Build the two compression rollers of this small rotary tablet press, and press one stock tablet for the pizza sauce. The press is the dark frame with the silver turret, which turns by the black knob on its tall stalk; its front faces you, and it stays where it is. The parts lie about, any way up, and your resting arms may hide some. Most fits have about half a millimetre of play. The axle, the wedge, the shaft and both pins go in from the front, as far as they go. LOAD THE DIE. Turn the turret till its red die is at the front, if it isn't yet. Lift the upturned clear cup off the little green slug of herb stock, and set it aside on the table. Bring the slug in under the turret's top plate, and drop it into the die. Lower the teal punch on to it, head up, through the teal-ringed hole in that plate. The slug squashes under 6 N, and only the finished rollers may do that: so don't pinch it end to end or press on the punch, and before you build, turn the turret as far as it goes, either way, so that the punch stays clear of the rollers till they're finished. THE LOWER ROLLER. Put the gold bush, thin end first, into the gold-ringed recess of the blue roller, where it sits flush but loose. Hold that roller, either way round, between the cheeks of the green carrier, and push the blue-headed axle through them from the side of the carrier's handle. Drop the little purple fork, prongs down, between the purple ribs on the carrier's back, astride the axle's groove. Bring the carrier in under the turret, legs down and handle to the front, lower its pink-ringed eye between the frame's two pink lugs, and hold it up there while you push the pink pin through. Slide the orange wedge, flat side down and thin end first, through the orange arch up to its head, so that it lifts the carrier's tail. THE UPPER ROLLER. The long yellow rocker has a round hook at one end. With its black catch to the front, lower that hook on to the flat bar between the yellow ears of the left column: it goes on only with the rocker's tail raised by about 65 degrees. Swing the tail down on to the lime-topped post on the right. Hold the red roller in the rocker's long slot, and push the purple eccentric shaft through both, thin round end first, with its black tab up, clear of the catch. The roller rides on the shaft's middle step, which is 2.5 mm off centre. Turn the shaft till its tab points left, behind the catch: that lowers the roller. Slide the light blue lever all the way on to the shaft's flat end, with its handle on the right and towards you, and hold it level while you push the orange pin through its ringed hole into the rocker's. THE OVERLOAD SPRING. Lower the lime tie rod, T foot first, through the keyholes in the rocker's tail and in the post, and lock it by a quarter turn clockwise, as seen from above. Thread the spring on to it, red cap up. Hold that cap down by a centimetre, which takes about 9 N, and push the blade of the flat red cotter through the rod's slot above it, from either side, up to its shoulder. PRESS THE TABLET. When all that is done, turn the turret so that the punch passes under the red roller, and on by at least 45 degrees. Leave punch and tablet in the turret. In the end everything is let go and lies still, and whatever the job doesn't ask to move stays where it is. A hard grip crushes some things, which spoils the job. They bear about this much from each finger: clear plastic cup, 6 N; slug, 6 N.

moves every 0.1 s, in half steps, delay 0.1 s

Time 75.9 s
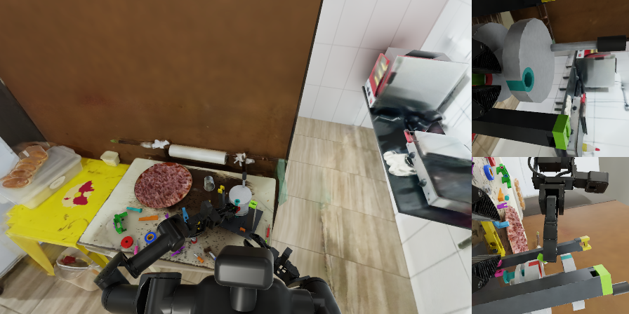C548 R520769365425492566563522575040e592750244 L507754398580526554557499418014e397732302

R496504501 L505498503
R494504501 L505498503
R494504501 L505498503
R496502501e508502510 L505498503501500502500
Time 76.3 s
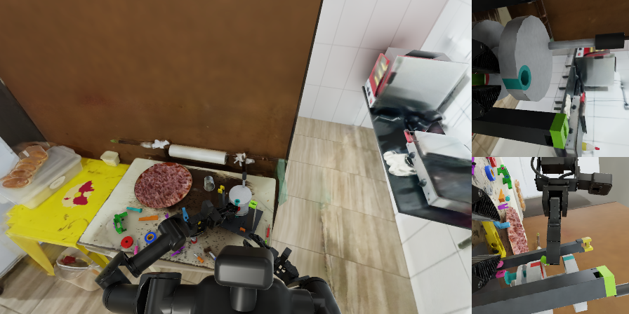C548 R520770365425491565562522575040e592750245 L508754398580526554556499417014e398732303

Re508500508 L504498501
L504498501
hold
hold
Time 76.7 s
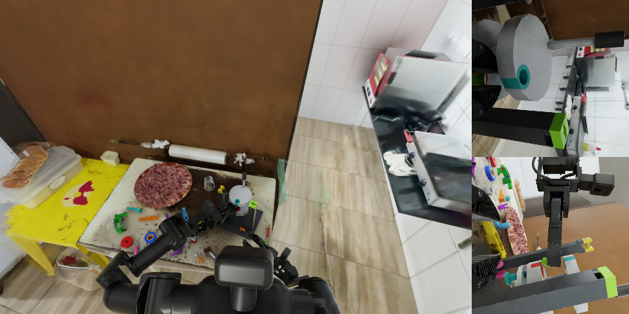C548 R519770365425491565562522575040e592750246 L509753398580526554556500417014e398732303

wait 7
L495498497
L491498494
L486498489
L485498486
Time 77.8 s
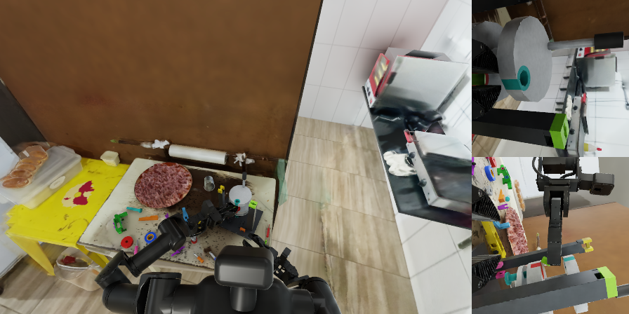C548 R519770365425491565562522575040e592750246 L508753398580527554556500417014e397731303

L490498490
L490498490500498498500
L488498489503498497500
L486502489503498497500
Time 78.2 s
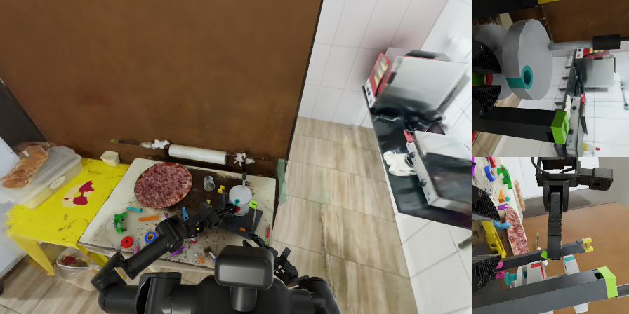C548 R519770365425491565562522575040e592750246 L505753396579525555557500418014e395730300

L494502490511488488500
L500500492519480482500
L506510483518480477500
L503510486518478477500
